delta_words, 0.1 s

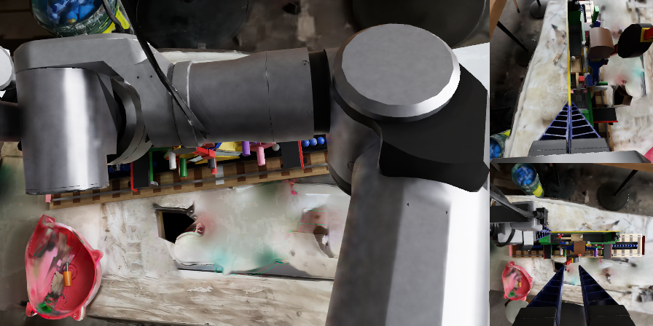R -219 602 224, -5 93 35, 99 1 11, 30. L -308 738 306, 57 82 6, 10 1 -100, 4. Camera 855, -16 95 27, 99 17 0

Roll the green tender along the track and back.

R left 11 down 16 away 1 cw 1 open 1 L right 2 near 1 tipaway 0 close 4
